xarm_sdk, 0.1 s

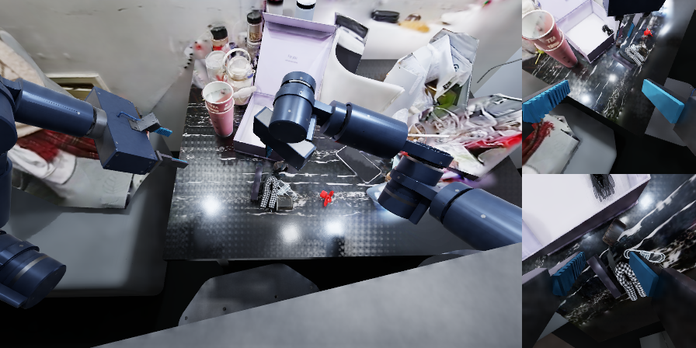R 518 -150 87, 13 3 -99, -81 -58 -12, 53. L 500 99 248, 17 -55 -82, -95 -30 0, 91. Base. Head -12 62. Camera 152 -16 705, 47 -12 -88, -21 -98 2
right.set_servo_cartesian([517.5, -150.5, 86.7, -173.0, -2.6, -54.9])
right.set_gripper_position(494)
left.set_servo_cartesian([500.3, 99.1, 247.6, 179.7, -35.1, -72.3])
left.set_gripper_position(844)
base.move(0.0, 0.0, 0.0)
head.move(-11.9, 62.0)

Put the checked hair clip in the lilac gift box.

right.set_servo_cartesian([492.8, -137.3, 83.1, -175.7, -5.8, -39.5])
right.set_gripper_position(482)
base.move(-0.2, 0.0, 0.0)
